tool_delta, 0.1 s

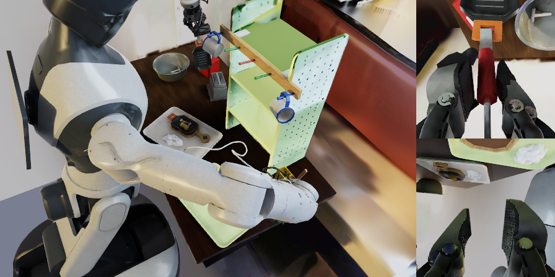R 116 944 572, -51 66 55, -65 12 -75, 30. L -51 754 1255, 13 96 25, -96 19 -19, 15. Camera 1077, 0 76 65, 100 0 0

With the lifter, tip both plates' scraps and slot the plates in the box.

R500500500500500500501 L505494499504502519485
